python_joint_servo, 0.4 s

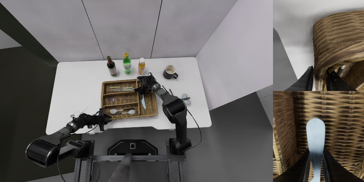R joints 27 125 -87 6 56 15, 370 -100 41, -2 13 -99, 12 -99 -13, 17. L joints -21 81 -19 -68 28 -52, 175 140 68, 15 -52 -84, 99 7 13, 17. Camera 29 -39 1012, 35 -1 -94, -2 -100 1
right.servo_j([0.471, 2.189, -1.517, 0.113, 0.971, 0.268])
right.gripper.move(0.017)
left.servo_j([-0.375, 1.407, -0.339, -1.181, 0.491, -0.900])
left.gripper.move(0.017)

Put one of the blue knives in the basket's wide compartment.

right.servo_j([0.470, 2.207, -1.499, 0.114, 0.946, 0.267])
right.gripper.move(0.000)
left.gripper.move(0.008)
